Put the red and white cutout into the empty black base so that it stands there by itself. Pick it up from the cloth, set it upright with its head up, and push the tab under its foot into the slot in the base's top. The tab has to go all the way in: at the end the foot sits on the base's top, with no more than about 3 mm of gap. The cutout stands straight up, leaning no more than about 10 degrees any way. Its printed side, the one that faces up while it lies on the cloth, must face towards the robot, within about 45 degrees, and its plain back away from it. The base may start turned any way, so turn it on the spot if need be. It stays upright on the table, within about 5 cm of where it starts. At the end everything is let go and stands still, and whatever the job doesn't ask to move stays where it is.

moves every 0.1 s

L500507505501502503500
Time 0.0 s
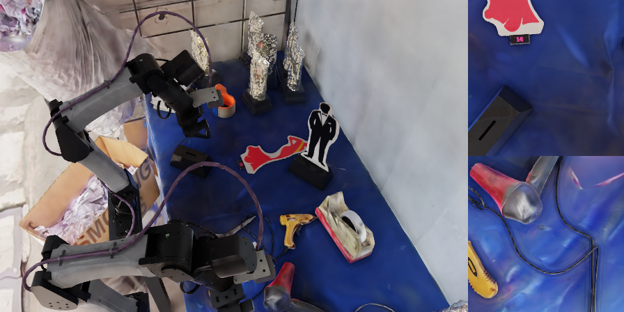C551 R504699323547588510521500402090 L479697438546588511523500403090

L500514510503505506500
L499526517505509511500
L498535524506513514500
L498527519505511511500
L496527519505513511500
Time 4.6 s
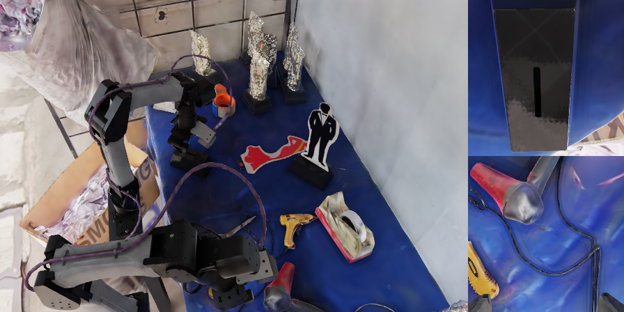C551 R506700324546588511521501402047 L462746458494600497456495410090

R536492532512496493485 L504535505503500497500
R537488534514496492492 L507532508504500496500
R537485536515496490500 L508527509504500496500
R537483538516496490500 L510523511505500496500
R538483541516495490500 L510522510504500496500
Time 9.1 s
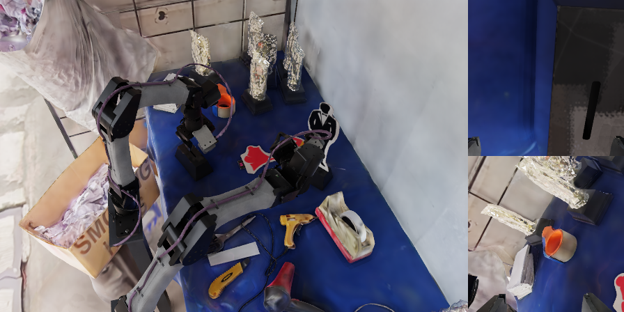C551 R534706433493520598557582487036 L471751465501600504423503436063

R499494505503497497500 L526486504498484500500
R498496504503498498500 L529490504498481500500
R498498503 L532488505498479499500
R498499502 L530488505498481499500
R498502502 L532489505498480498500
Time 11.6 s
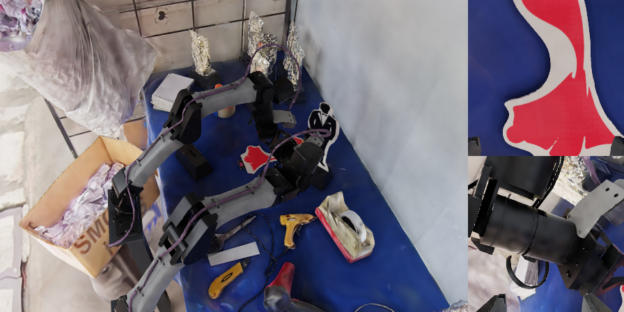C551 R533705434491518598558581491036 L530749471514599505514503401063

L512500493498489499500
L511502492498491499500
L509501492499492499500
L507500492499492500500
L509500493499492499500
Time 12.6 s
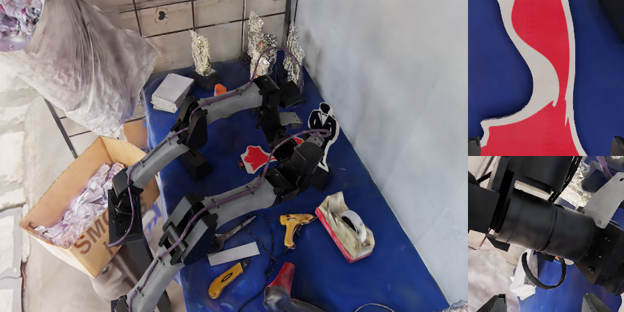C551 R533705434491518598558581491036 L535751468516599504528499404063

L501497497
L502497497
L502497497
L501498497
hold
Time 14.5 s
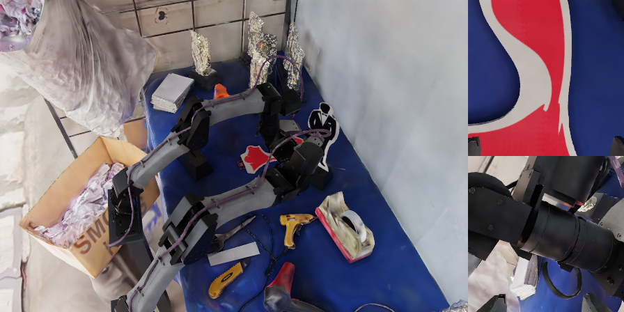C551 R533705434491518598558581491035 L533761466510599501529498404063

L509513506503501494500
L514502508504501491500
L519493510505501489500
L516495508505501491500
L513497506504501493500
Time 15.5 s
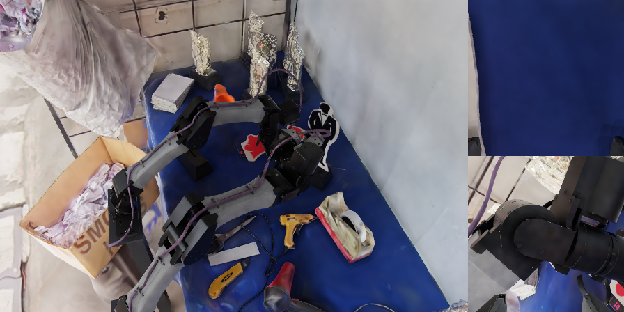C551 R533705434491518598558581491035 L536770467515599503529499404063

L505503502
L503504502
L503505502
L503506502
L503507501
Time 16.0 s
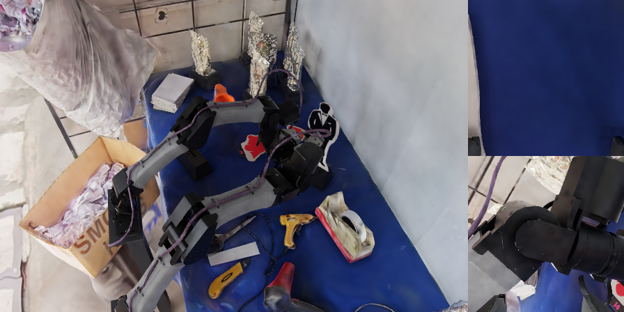C551 R533705434491518598558581491035 L536771467516599503529499404063

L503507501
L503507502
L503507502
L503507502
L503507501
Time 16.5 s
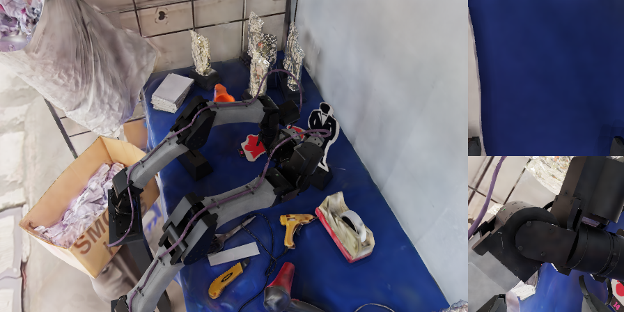C551 R533705434491518598558581491035 L537771468516599504529499404063

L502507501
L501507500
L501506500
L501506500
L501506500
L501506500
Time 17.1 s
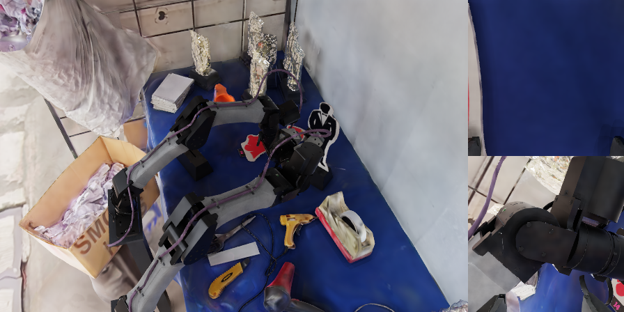C551 R533705434491518598558581491035 L537771468517598504529499404063

L500506500
L500506500
L500506499
L500506500
L500501500
L500495500
L501486503
L501476506
L503477520500500499500
L500482529500500498500
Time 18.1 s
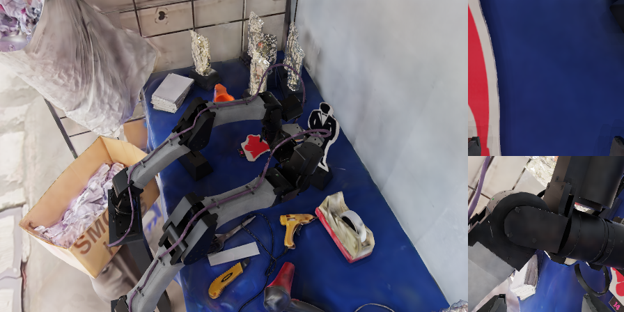C551 R533705434491518598558581491035 L541766471521598506528500404063

L494492527
L488502524498500502500
L490504518498500502500
L495502514
L496502508
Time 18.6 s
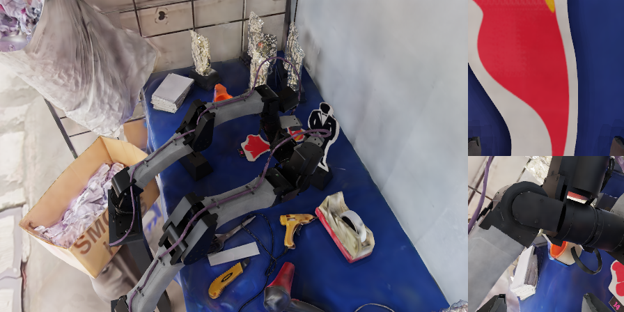C551 R533705434491518598558581491035 L540768481521598507530501405063

L496503503
L495503500
L498500500
L500499501
hold
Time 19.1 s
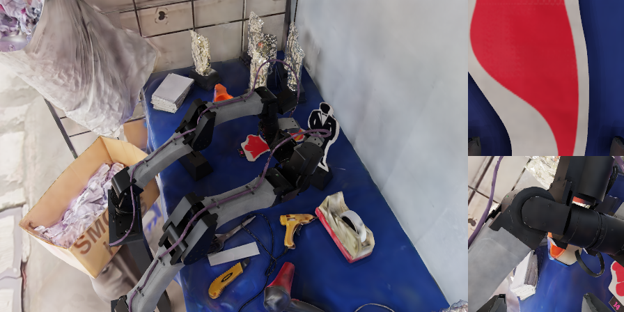C551 R533705434491518598558581491035 L538772481520598505529499404063

L500500502
L500502501
L499503501
L498504501
L497504501
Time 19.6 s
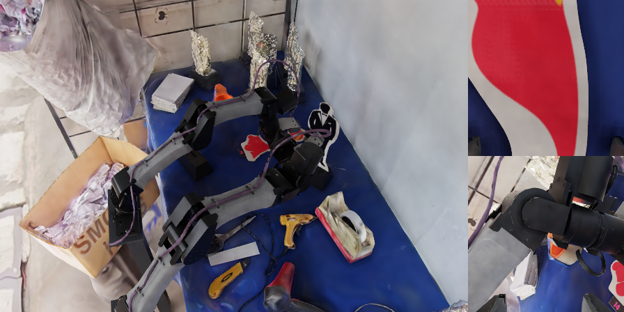C551 R533705434491518598558581491035 L539771481521598506529499404063

L497504500
L496504500
L496504500
L496504500
L496504500
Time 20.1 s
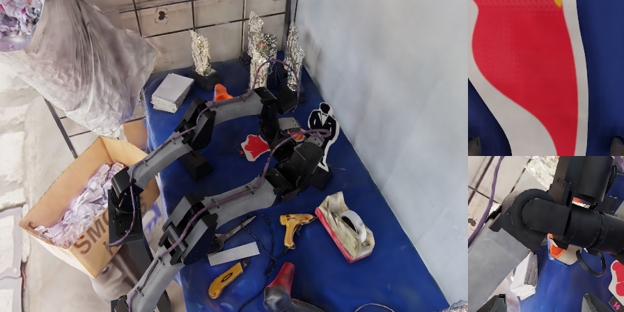C551 R533705434491518598558581491035 L539771481522597506529499404063

L496504500
L496504500
L496504500
L496504500
L496504500
L496504500
L497504500
L497503499
L497503499
L498503500500500500460
L498503500500500500460
L497503499499500501460
L497503499499500502461
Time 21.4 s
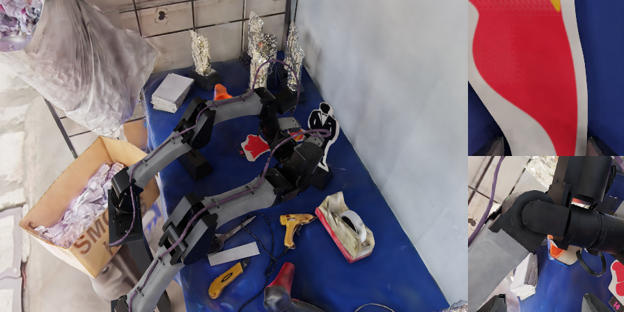C551 R533705434491518598558581491035 L540771482523597506529499404040

L496503499499500502461
L497502499499500502461
L497502499
L497502499
R495503507501497501500 L494491498
R490506514502494502500 L491481497
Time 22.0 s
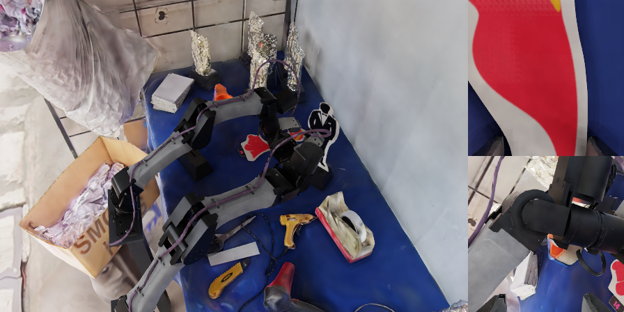C551 R533705434491518598558581491035 L540771482523597506528500404040

R482511524504489503500 L489468496499500500490
R474516533505485504500 L487455496500499499490
R477519531505486503500 L487453496
R477525529504486504500 L491440498502499494490
R478524525504486504500 L499427501505499488490
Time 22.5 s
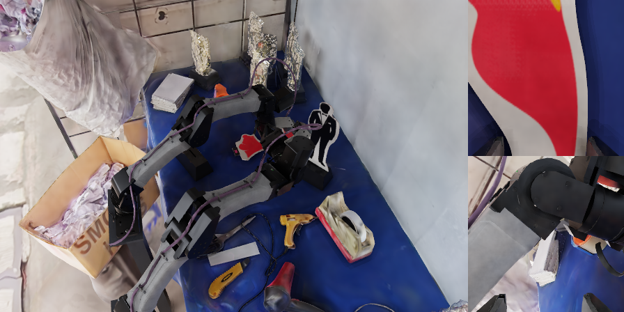C551 R524708443477513596555583503035 L533769480517599503529498404040

R478522525505485504500 L505417503507498484490
R484518519504488503500 L513421506508499482490
R484517517503489502500 L515417506510499479490
R485516515503490502500 L512418504510499478490
R490513512503493501500 L513428503509499480490
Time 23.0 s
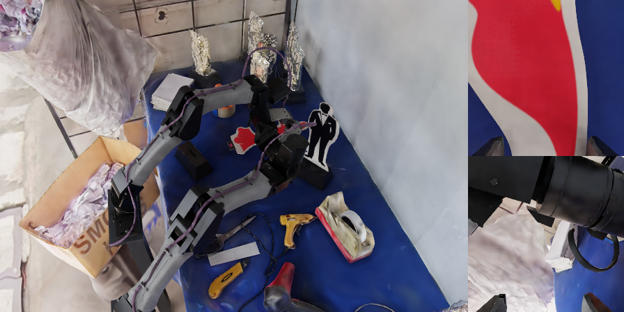C551 R518711449465508593552585512035 L529757479521598506530499405040

R488516513502492501500 L516419506510499477490
R491516511501494501500 L519429508509499478490
R492518511501494501500 L513424504509499478490
R492519510501494502500 L510418503510498476490
R494518509500495502500 L510423502510499478490
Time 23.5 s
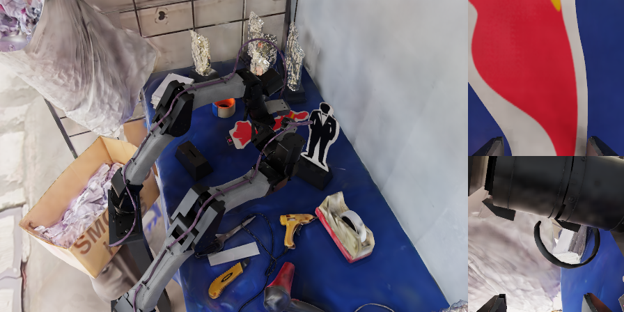C551 R515712451460506591550585517035 L528747479529595509530500405040

R496516508500496501500 L514429504509499479490
R495515508500496501500 L515426505510499477490
R496515507500497501500 L507423501510498476490
R497516507500497501500 L506427500509498478490
R498516507 L511429502509499478490
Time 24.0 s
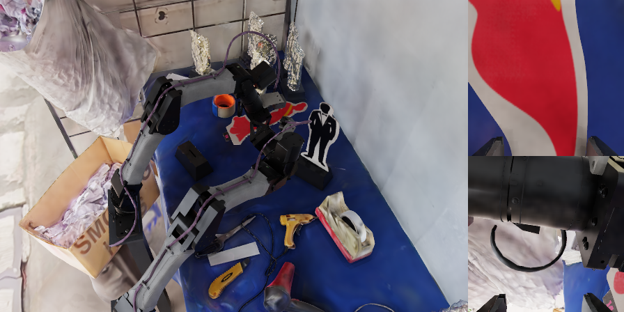C551 R514712451458505591550585518035 L526738478536592513531501405040

R498517507 L512423502510499476490
R498517507 L506424499510499476490
R499517506 L504428498509499477490
R499515505 L504422498511499476490
R499509503 L506423499511499475490
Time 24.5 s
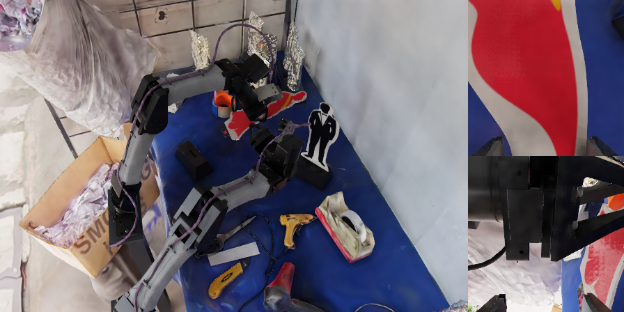C551 R514717452457506590548586518035 L523729477544588516532502405040

L504428498510499476490
R500494500 L505431498510499477490
R500495500 L506433499509499478490
R500497500 L509438500509499480490
L508440500508500481490
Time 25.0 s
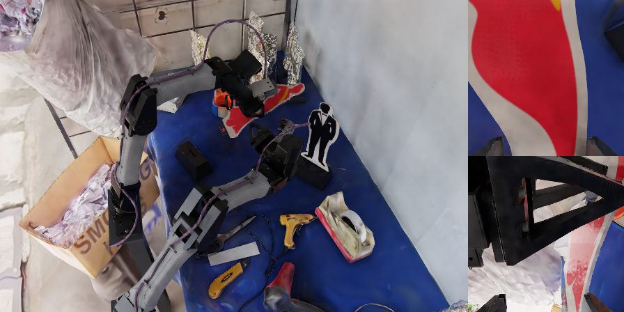C551 R514717453456505590549585519035 L521722476550584519532502405040

L507442499508500481490
L505442498508500481490
L505440498509500480490
L505437498509500480490
L507439499509500480490
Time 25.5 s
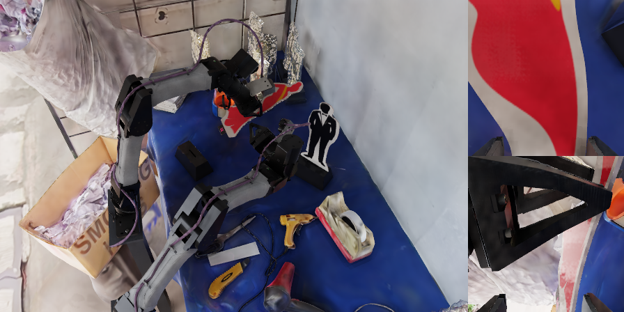C551 R514717453456505590549585519035 L520720475552583520532502405040

L508443500508499481490
L509447501508500482490
L509448501508500483490
L509448501508500483490
L509448501508500483490
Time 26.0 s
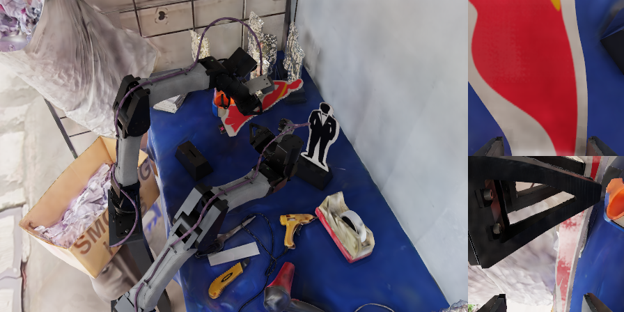C551 R514717453456505590549585519035 L520717475555581521533502406040

L508451500507500484490
L507460500506500487490
L506474501504500492490
L505489502502500496490
L504499501
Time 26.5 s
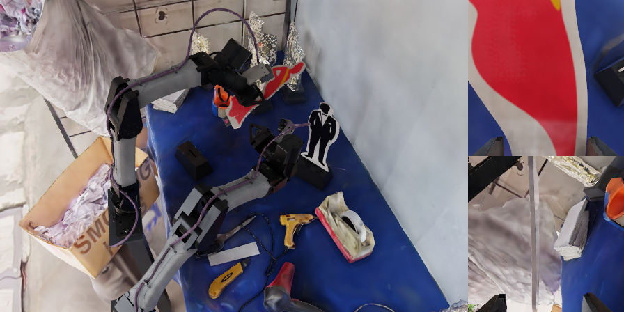C551 R514717453456505590548586519035 L521706475565572525534503406040

L503500501
L502501501
L502501500
hold
hold
hold
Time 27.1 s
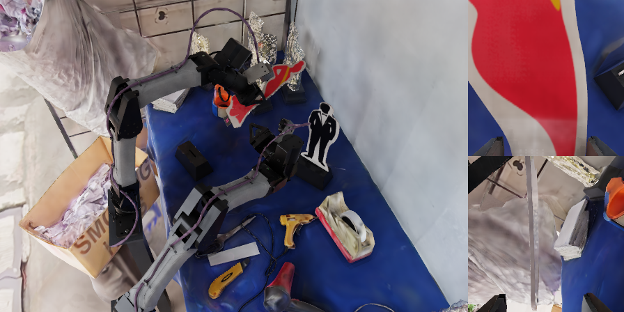C551 R514717453456505590548586519035 L522705475565571526534503406040

L501502501
L500504501
L500505500
L500504500
L499503500
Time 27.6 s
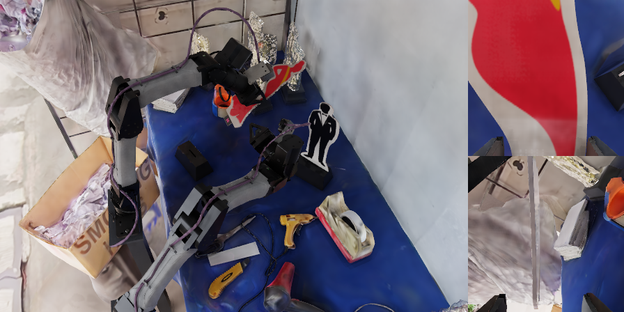C551 R514717453456505590548586519035 L522706476565571526534503406040

L499502500
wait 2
R493498511
R488497521
R488497520
R487504523
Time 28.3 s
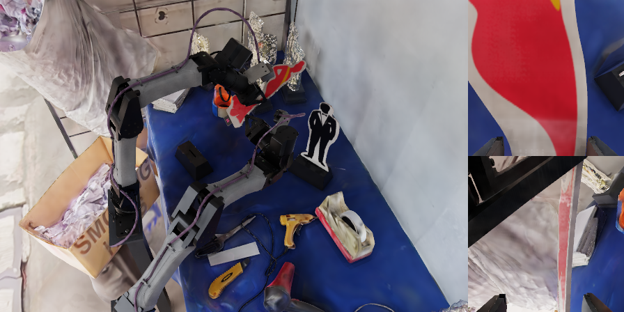C551 R509711457455504589551583522035 L522706476565571526534503406040

R492516521496501503500
R497520520496502504500
R499523518495502504500
R500526513495502505500
R500526512495502504500
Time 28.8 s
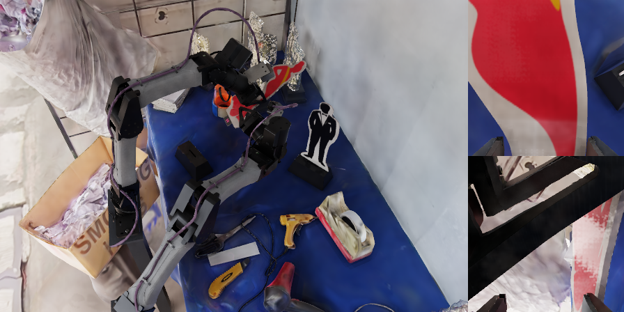C551 R506710463455504589551583522035 L522706476565572525534503406040

R501525511496502504500
R501524512496502504500
R500523512496501503500
R500524513496501503500
R499525512496501504500
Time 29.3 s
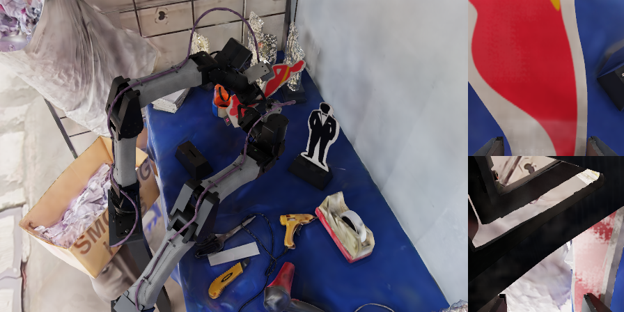C551 R505709466455504589551583522035 L522706476565572527534504406040

R500525510496501503464
R500525509496502503464 L500501497
R501525507496501503486 L501501498
R503524505496501503500 L501500498
R505524504496501503500
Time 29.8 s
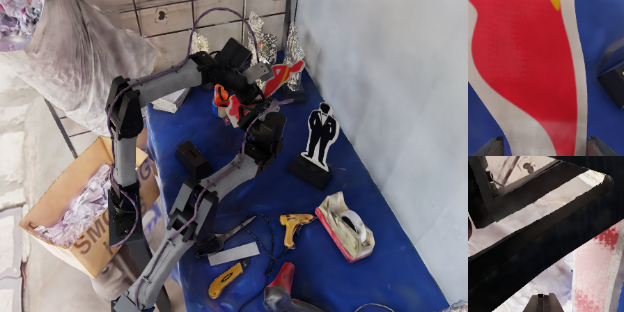C551 R504710468455504589551584522000 L521706476564572526534503406040

R505523504497501503500
R504521503497501503500
R503514501498501502500
R502509500
R502508500
R502508500
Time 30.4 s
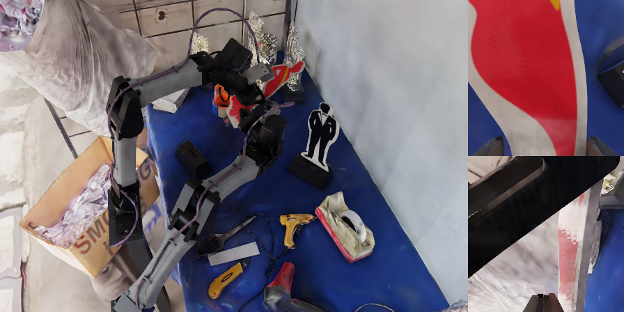C551 R504714468455505589549585520000 L521706476564572526534503406039

R501508500
R501508500
R501507500 L500498500
R501506500 L500497499
R501505500 L501497500
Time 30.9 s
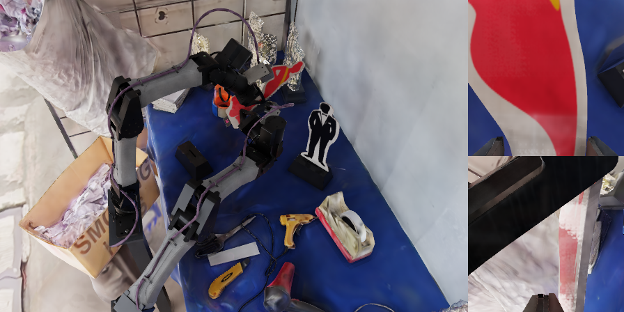C551 R504714468455505589550584521000 L521707476564573526534503406039

R501505500 L501497500
R501505500 L501496500
R501504500 L501496500
R501504500 L501496500
R500503500 L501496500
R500502500 L501496500
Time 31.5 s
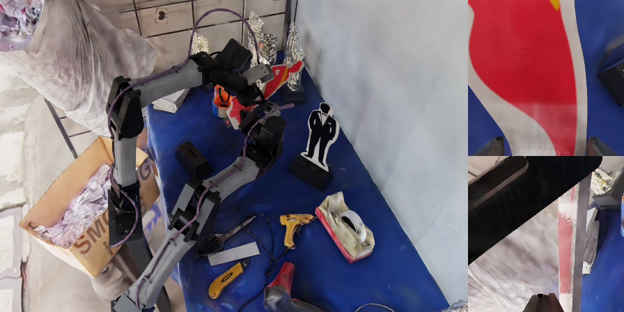C551 R505715468456505590549585520000 L521707476564573526534503406039

R500502500 L501496500
L501496500
L501496500
L501496500
R499497500 L501496500
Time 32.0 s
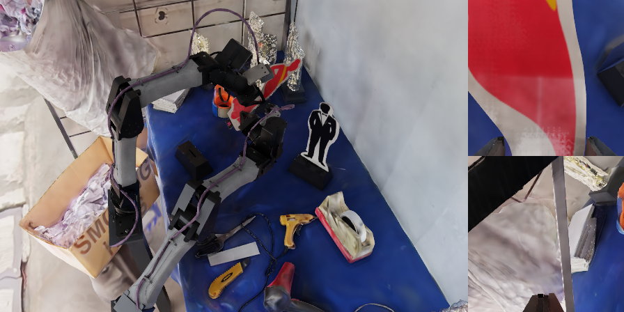C551 R505717468456506590548586517000 L521707476564573526534503406039

R499495500 L501496500
R499495500 L501496500
R505495490 L501497500
R510494482 L501497500
R507494483 L501497500
R510488480 L500497500
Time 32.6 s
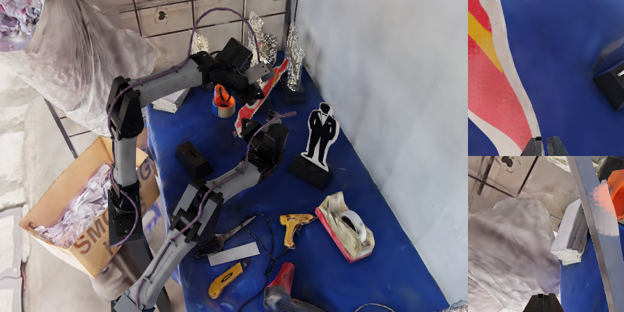C551 R507724466456508590545588514000 L523705475566571525533503406001

R509473479504500496500 L497503502
R505462479507498494500 L494508503500498503500
R502454480508497493500 L494510503499498503500
R499446484510497492500 L494510502499498503500
R497443485510497491500 L495510502499499503500
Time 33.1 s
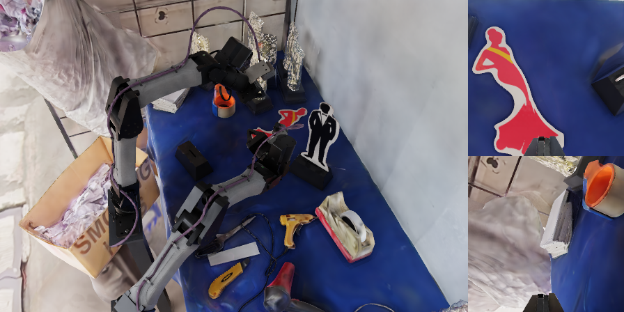C551 R511729460458511590542590509000 L523704475567570525533503406000

R497444486510497491500 L496509501500499503500
R497447485510497492500 L497506501
R499449485510497492500 L498504501
R499451485509497492500 L498502501
R498449488510497492500
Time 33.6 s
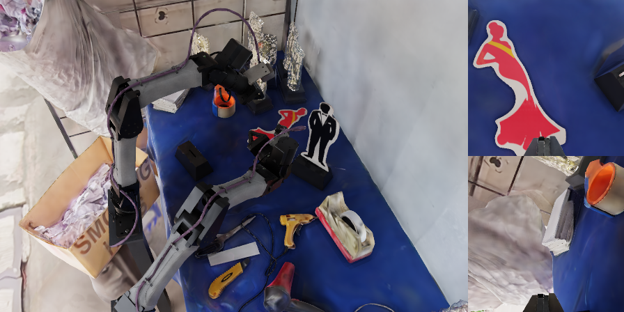C551 R512728457458510590542590510000 L522706476565571526534503406000

R496449490510497491500
R494449492510497491500
R494449494510497491500
R495449494510497491500
R495448494510497491500
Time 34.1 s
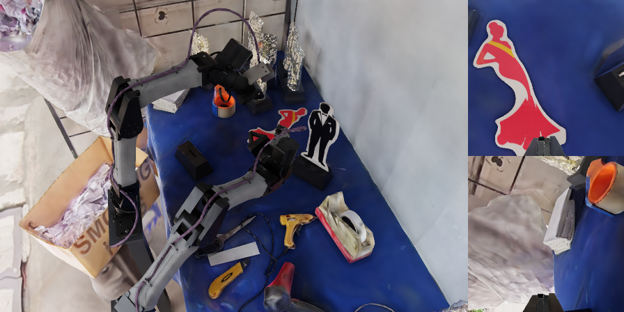C551 R512726457457510590543590511000 L522706476565571526534503406000

R495451494509497492500
R497461495508498493500
R499476497505499496500
R501493500
R502504501
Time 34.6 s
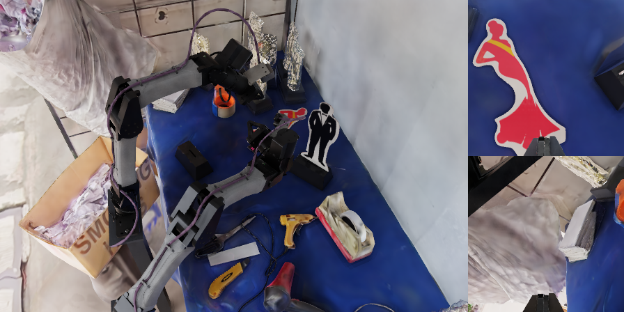C551 R510714455455505589550585520000 L522706475565572526534503406000

R502506502
R502505502
R502505502
R502507502
R501509501498501502500
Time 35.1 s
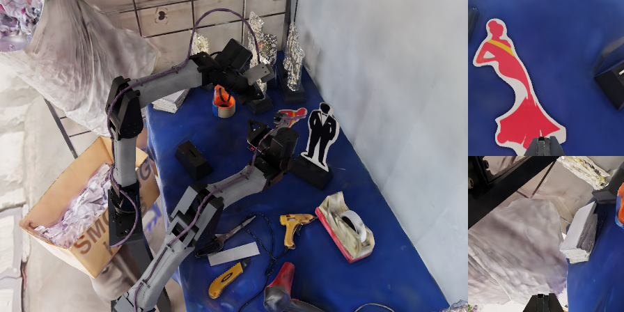C551 R510712455455505589550584521000 L522706475565572526534503406000

R501510501498501502500
R501510501
R501509501
R500500499497504499536 L506509506498497502540
R499490496497507496536 L512518512495495504540
R495481492496510492523 L518529518493492506540
R490464487497511488500 L523540523491490508523
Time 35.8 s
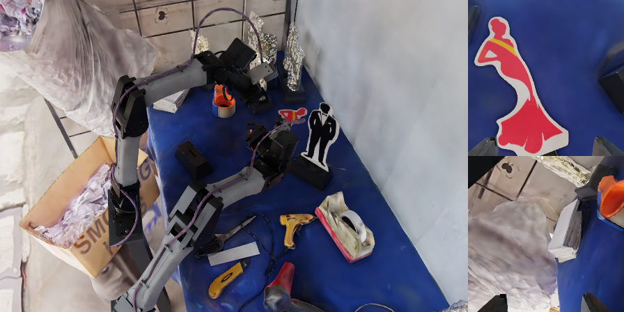C551 R511717454462511592550586510035 L525709478562574526536502407051

R488448485499511484500 L521547522490489509516
R485446483499510482500 L518549521490488509505
R482455483497509482500 L516546520491487508500
R479468483495509484500 L516546520492487508500
R481482489495506488500 L512535514494490506500
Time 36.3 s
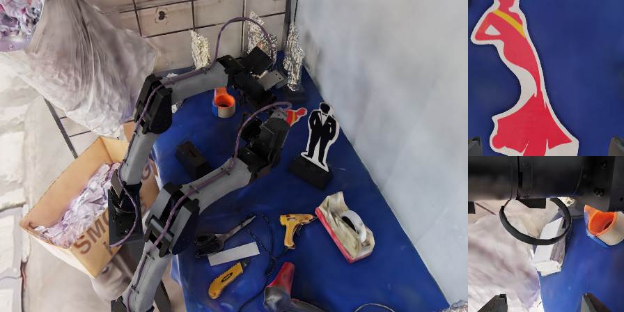C551 R508701448477520595565576500035 L531725486551582526547499412061

R479485487494506488500 L510538512494490507500
R477483484493506487500 L510542511494489507500
R473479479492507486500 L513547514494488508500
R477475483496504487500 L510542509494491507500
R473473479495504485500 L506544507494491508500
